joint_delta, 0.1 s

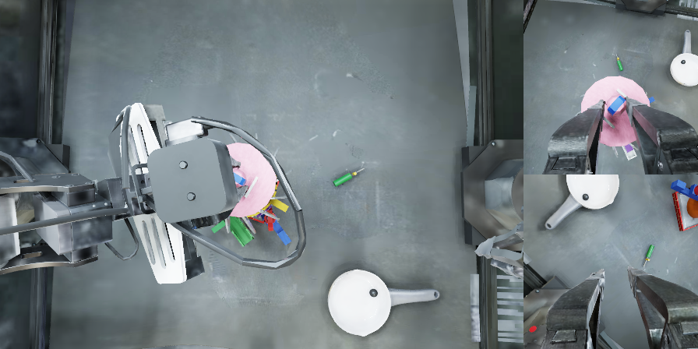R joints 25 -52 42 0 72 -31, -79 -292 245, -19 40 -90, 57 79 23, 22. L joints -5 -12 6 18 54 -26, 13 35 338, 18 -68 -71, -97 -26 -1, 17. Camera -4 6 721, 6 0 -100, 0 -100 0

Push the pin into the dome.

R500500500500500500501 L504493514501490498483
